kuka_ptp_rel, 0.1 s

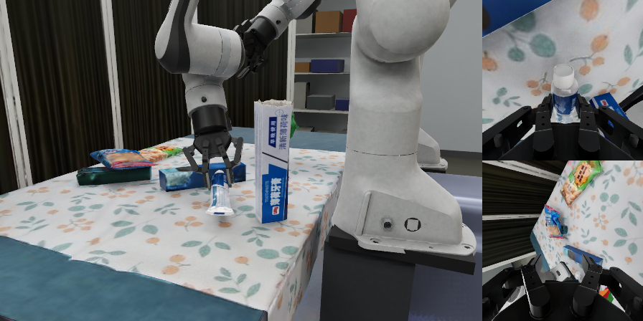R joints -11 -30 25 -158 81 138 -54, 427 -73 290, 39 62 -68, -45 -52 -73, 63. L joints 13 9 -22 -151 27 131 -12, 313 241 51, -35 35 -87, -88 -44 17, 33. Camera -31 873 282, 41 -88 -25, -91 -42 -1

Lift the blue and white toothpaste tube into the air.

L: PTP_REL {A1 -0.24, A2 1.05, A3 0.19, A4 3.72, A5 -2.15, A6 -4.09, A7 0.20}
L: GRIP(0.3)
